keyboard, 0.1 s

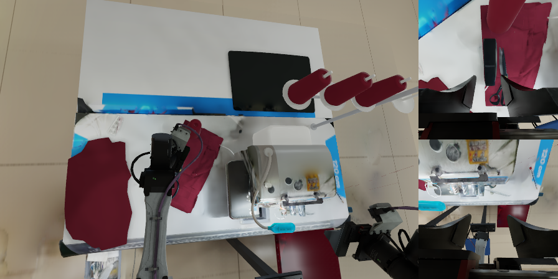R 511 541 -152, 1 88 47, 100 -1 1, 87. L 5 765 93, 24 83 51, 91 0 -42, 60. Camera 852, 20 96 20, 98 -20 0

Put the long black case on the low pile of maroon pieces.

L> a1 f6 w2 x1
